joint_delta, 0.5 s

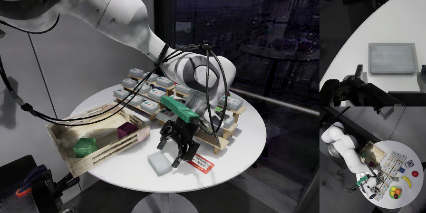R joints -4 46 -20 -85 9 92 -11, 500 -193 30, -60 15 -79, 24 97 -1, 83. Camera 200 -490 453, 60 64 -49, 73 -69 -1

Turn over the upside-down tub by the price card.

R507476502444501540495501
